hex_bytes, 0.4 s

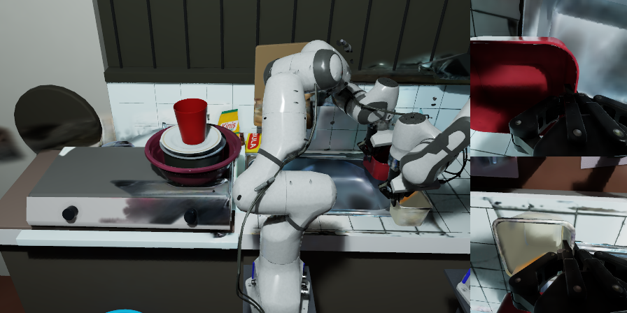R 532 853 1094, 11 98 15, -99 11 -1, 6. L 525 850 1363, 5 98 17, -99 7 -15, 3. Camera 1057, 0 53 85, 100 0 0

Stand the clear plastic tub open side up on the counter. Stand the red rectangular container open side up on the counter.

82880E88A7FC7F680CFF07E952B84282E801907FF7
